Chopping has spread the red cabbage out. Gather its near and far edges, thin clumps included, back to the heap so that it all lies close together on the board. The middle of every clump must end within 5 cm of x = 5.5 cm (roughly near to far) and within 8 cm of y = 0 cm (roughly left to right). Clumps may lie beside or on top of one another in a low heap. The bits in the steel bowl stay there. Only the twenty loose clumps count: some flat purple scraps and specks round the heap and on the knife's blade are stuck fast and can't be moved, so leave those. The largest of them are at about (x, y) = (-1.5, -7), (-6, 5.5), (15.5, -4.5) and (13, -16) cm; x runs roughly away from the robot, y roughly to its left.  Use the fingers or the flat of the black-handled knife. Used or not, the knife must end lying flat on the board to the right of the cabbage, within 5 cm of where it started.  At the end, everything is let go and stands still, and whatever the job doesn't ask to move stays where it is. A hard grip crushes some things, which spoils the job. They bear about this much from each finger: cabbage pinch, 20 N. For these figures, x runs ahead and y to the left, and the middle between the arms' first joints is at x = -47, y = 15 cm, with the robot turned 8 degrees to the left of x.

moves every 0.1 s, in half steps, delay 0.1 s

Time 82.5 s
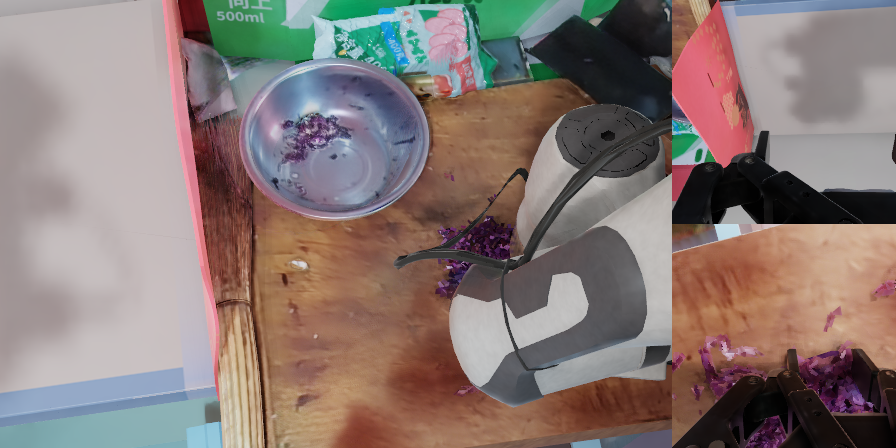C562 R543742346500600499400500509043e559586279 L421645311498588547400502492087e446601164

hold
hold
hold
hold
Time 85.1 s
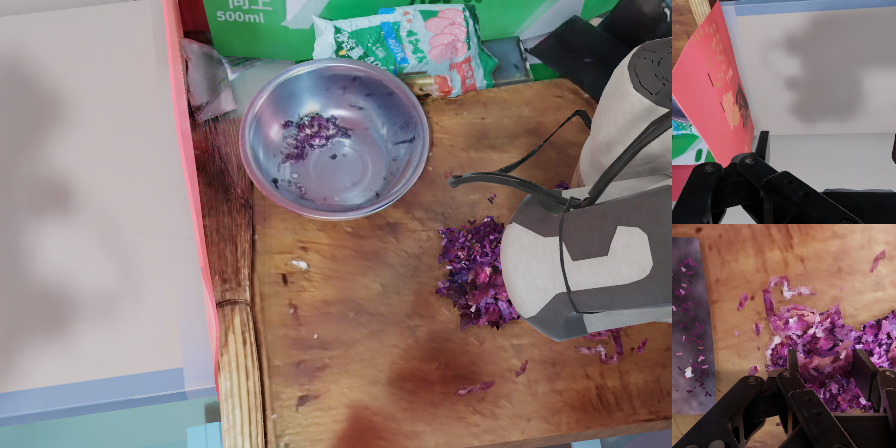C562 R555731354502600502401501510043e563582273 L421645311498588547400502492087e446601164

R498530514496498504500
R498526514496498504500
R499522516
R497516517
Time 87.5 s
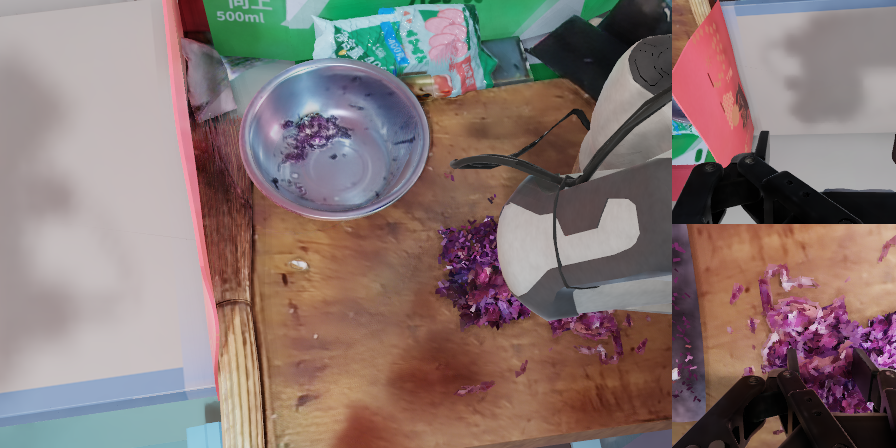C562 R555736356500600500400500509043e563585279 L421645311498588547400502492087e446601164

R500498496
R501500497
hold
hold
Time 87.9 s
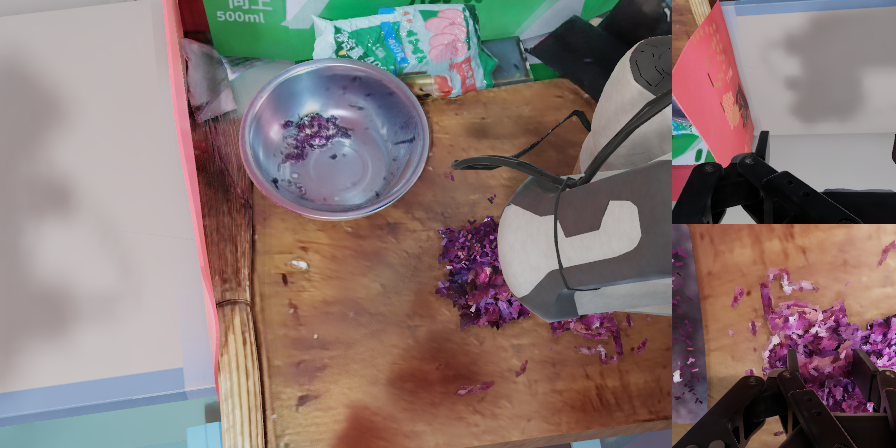C562 R555736356500600499400500509043e563585278 L421645311498588547400502492087e446601164

hold
R500500500502500499509
R500500500502500499509
R500500500502500499508
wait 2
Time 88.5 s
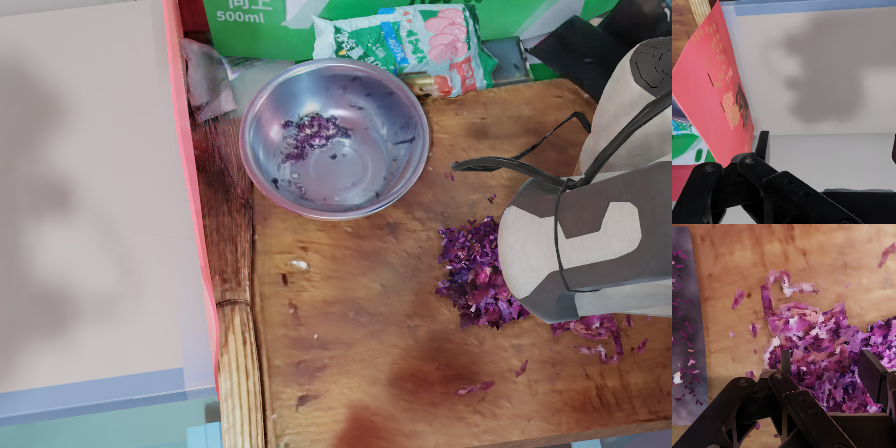C562 R555736355500600499400500509053e563585278 L421645311498588547400502492087e446601164

hold
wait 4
R503480523500504500492
R506458544500508500492
R509454572500512500493
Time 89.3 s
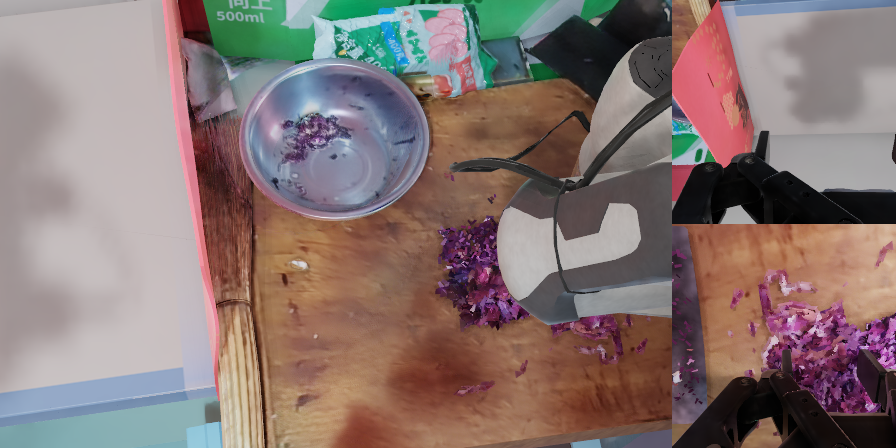C562 R554735356500600500401500510048e563584278 L421645311498588547400502492087e446601164

R511456589497514499500
R511468589496512500500
R508500583493512499500
R506530575493510499500
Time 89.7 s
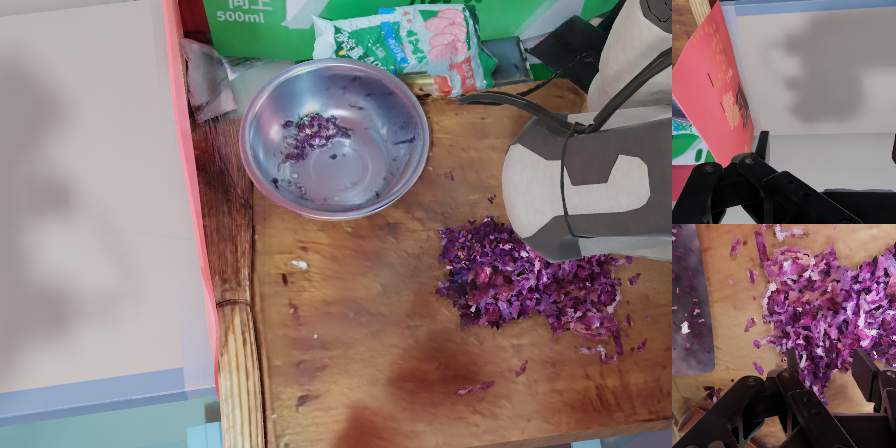C562 R556727367500600503401500516044e563585278 L421645311498588547400502492087e446601164

R504550567491510500500
R504556558491508500500
R504548547492506502500
R502542535492506502500
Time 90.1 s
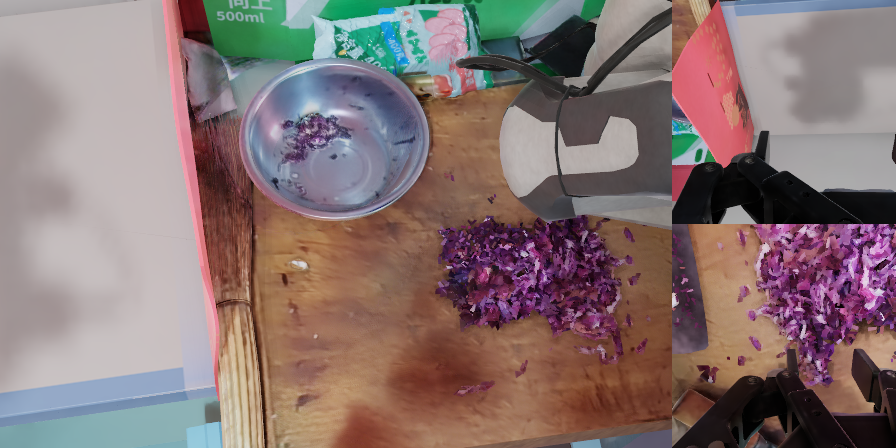C562 R557730375501600503402500520044e563588284 L421645311498588547400502492087e446601164

R500538527494506501500
R498534519494506501500
R499534516494506501500
R499534516495506503500
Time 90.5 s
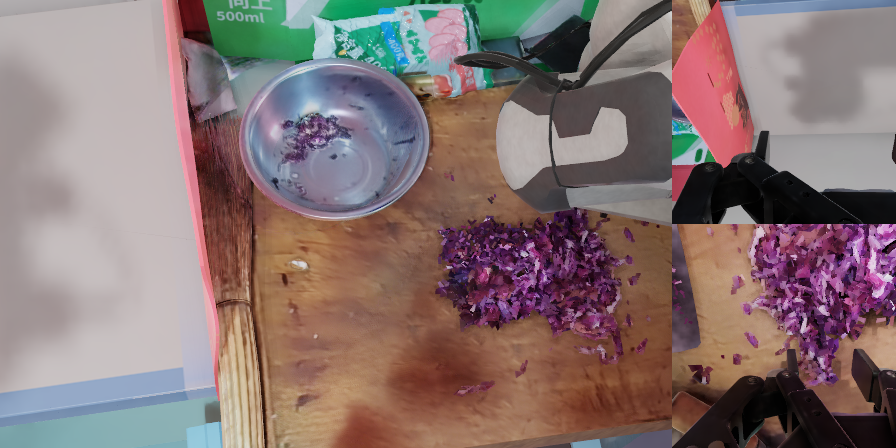C562 R557734377501600502403500522044e563592288 L421645311498588547400502492087e446601164

R499534516496506502500
R499534516496506502500
R497528517496504502500
R497522517
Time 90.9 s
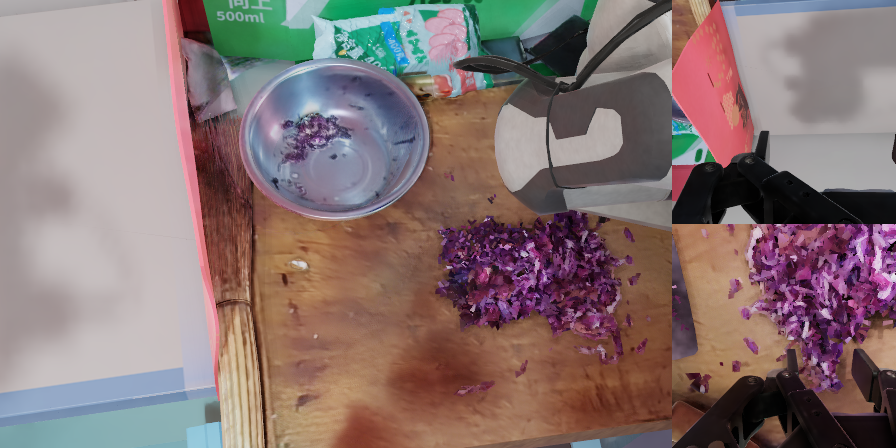C562 R557737377501600501403501524044e562593290 L421645311498588547400502492087e446601164

R497518517
R496516515
R496516515
R496516515
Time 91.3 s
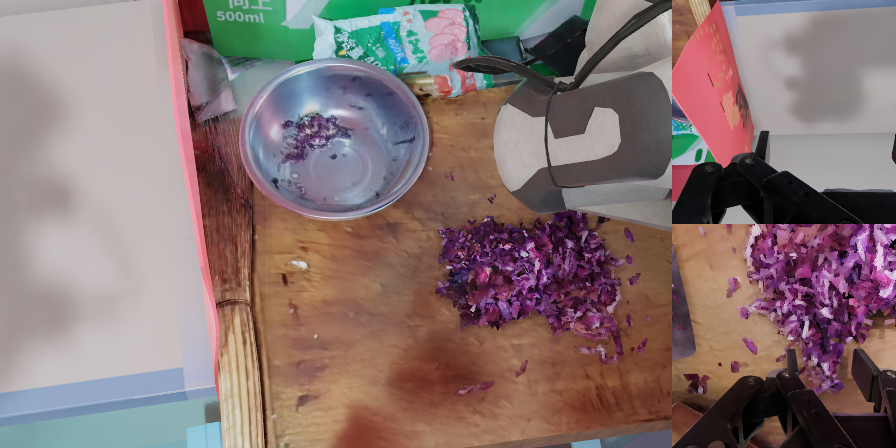C562 R557737378501600500403501525044e562594291 L421645311498588547400502492087e446601164

R497514513
R497510508
R499506503
hold
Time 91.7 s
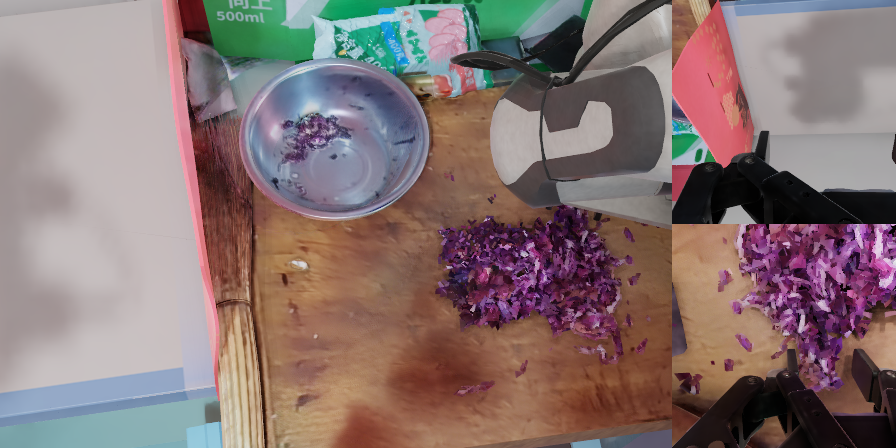C562 R557739380500600500403500526044e562595293 L421645311498588547400502492087e446601164

R500496496
R502494495
R502494495
R502494495
